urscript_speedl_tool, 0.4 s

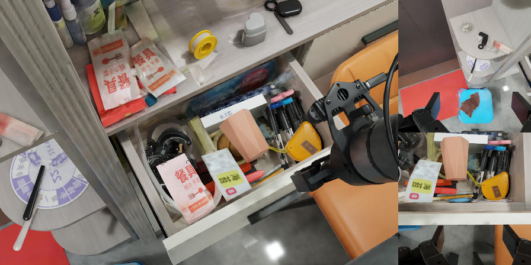R 198 655 228, -13 96 24, 87 0 49, 74. L -409 247 10, -11 86 49, 98 2 17, 88. Camera 891, 0 92 40, 100 0 0

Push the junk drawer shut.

speedl(in_tool([-0.025, 0.004, 0.002, 0.00, -0.01, 0.00]), a=5) # right
rq_move(36) # right
speedl(in_tool([0.000, 0.000, 0.000, 0.00, 0.00, 0.00]), a=5) # left
rq_move(0) # left
